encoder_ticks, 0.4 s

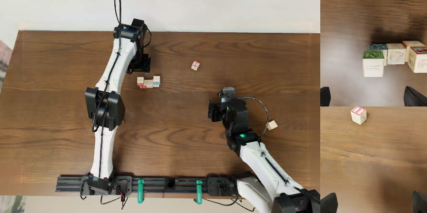R joints 11 67 25 5 3 2, 327 -197 115, 79 9 -60, 12 -99 1, 70. L joints -15 138 137 -88 0 -13, 456 139 125, 2 0 -100, -1 -100 0, 69. Camera 27 37 896, 33 1 -94, 1 -100 0
2175,2806,2334,2102,2084,2070,70,1881,3622,3610,1042,2049,1900,69

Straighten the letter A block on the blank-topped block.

1936,2738,2373,1946,1847,1870,70,1876,3635,3588,1052,2051,1892,70
